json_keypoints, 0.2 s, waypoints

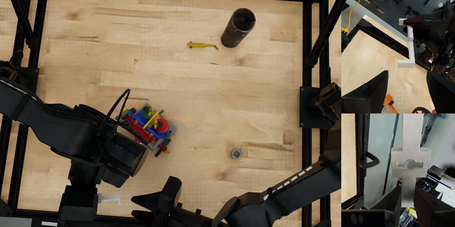R 283 -168 221, 80 -26 -53, 59 22 78, 12. L 289 -43 211, -18 -95 -25, -81 0 59, 39. Camera 148 21 756, -12 -1 -99, -7 100 0
{"right": {"points": [186.8, -137.0, 284.8, 274.0, -171.5, 208.2, 292.6, -164.6, 232.9]}, "left": {"points": [310.7, 71.5, 241.2, 264.7, -42.5, 228.7, 312.6, -42.8, 194.0]}}

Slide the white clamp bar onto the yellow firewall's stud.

{"right": {"points": [186.3, -137.3, 285.4, 276.8, -170.3, 213.2, 288.6, -165.9, 228.7]}, "left": {"points": [307.8, 52.9, 238.5, 262.1, -60.9, 224.3, 309.7, -60.8, 190.4]}}
